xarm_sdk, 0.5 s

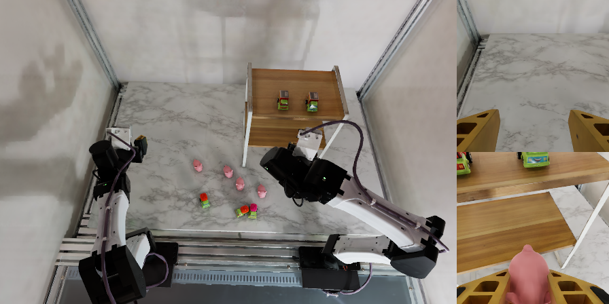R 257 -161 318, 85 -25 -47, -27 -96 2, 21. L 336 369 212, 93 -2 -36, -2 -100 0, 49. Camera -127 47 978, 48 0 -88, 3 -100 2
right.set_servo_cartesian([257.2, -161.2, 318.1, 177.4, -62.2, -13.4])
right.set_gripper_position(193)
left.set_servo_cartesian([335.8, 368.6, 211.8, 179.5, -68.9, -0.9])
left.set_gripper_position(451)

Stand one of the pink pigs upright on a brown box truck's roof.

right.set_servo_cartesian([287.9, -106.6, 437.0, 184.6, -62.2, -1.1])
right.set_gripper_position(172)
left.set_servo_cartesian([335.9, 368.5, 211.8, 179.3, -68.9, -0.8])
left.set_gripper_position(460)
